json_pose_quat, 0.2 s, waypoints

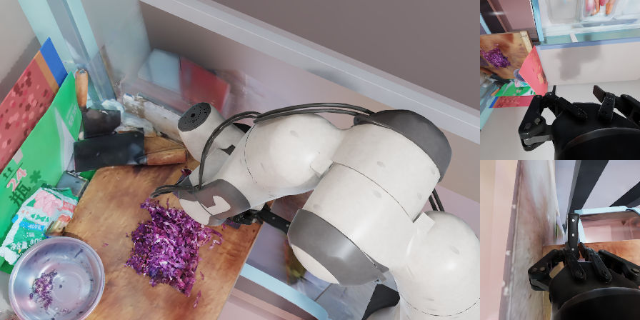R 358 -371 19, -43 2 -90, 5 100 0, 31. L 350 306 399, 50 2 -87, 2 100 3, 88. Camera 204 31 1250, 19 -37 -91, -89 -46 0
{"right": {"position": [0.358, -0.371, 0.019], "rotation": [0.219, -0.026, -0.975, -0.003], "gripper": 0.031}, "left": {"position": [0.350, 0.306, 0.399], "rotation": [0.258, 0.012, 0.966, 0.015], "gripper": 0.088}}

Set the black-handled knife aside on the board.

{"right": {"gripper": 0.005}}
